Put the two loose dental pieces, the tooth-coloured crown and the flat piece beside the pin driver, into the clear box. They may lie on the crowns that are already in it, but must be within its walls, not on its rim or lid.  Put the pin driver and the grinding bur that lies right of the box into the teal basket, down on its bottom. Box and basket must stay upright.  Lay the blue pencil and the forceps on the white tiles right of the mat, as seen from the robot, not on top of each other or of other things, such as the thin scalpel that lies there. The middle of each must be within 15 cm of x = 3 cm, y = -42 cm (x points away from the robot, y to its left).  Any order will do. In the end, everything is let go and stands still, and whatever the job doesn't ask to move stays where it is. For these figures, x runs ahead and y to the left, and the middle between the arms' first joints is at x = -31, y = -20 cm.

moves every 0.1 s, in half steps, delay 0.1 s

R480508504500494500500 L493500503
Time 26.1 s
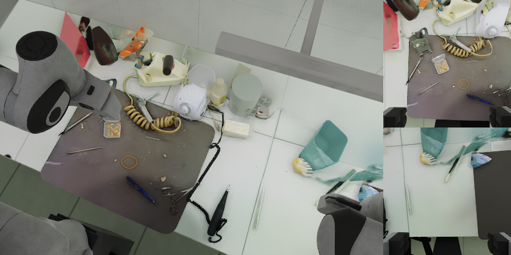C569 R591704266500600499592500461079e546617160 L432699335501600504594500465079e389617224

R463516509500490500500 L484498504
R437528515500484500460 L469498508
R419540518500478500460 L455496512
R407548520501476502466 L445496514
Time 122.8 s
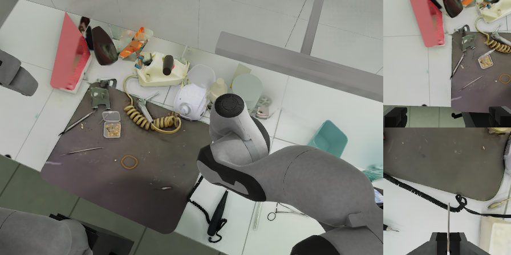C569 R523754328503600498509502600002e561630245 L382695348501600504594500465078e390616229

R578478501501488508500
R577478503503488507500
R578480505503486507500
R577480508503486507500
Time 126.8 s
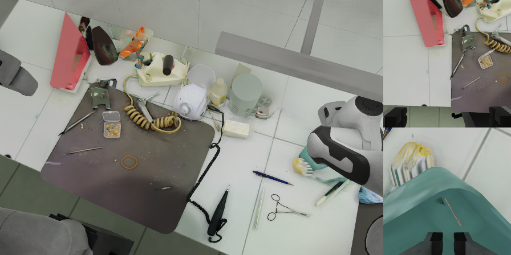C569 R607766335500600497482502598011e593641246 L382695348501600504594500465078e390616229

R501504519
R502504510
R501502504
hold
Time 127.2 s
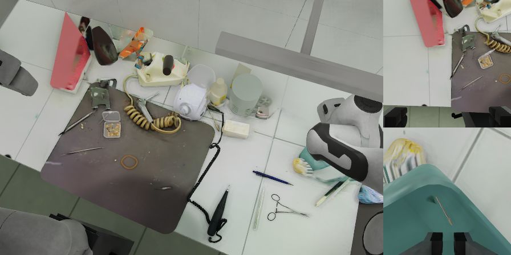C569 R607767337500600499481501598011e593643247 L382695348501600504594500465078e390616229

hold
R499496496
R499496496
R499496496
R499496496
R499496496
R499496496
R499496496
R499496496
R499496496
R499496496
R499496496
R499498496
R499498496
R499500496
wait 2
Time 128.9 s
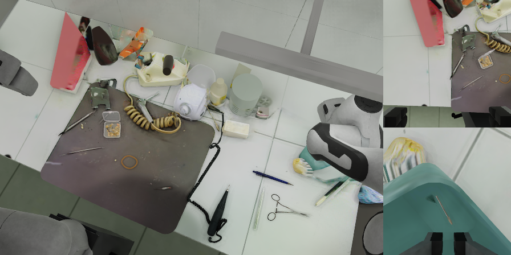C569 R608766337500600499481501598011e593642247 L382695348501600504594500465078e390616229

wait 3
R500478500
R500456500
R493430499
R484412493
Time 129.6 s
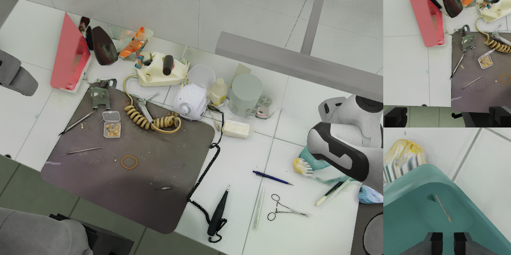C569 R608764338500600500482500598011e593641246 L382695348501600504594500465078e390616229

R463410483
R445418475
R424442466496500500508
R411464461496502500508
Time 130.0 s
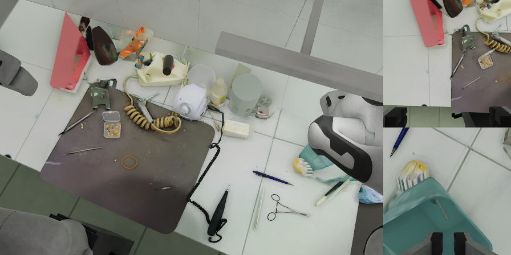C569 R603752337500600501481499598012e589634241 L382695348501600504594500465078e390616229

R406484458494504500507
R402496460496504500500
R401502464497506499500
R402504466500506500500
